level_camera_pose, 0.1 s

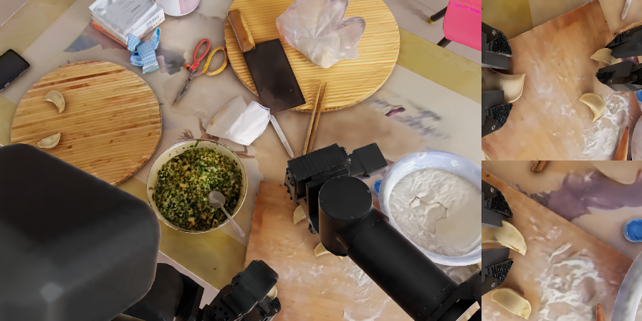R 140 950 314, 8 100 2, 35 -1 -94, 25. L 38 950 158, 39 82 42, 74 0 -68, 26. Camera 995, 0 91 42, 100 0 0
R535738328508600502535499406025 L510738289539582542574500432026

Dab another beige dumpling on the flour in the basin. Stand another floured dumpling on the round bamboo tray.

R535731329508600502535499406023 L510731290539582542574500432024
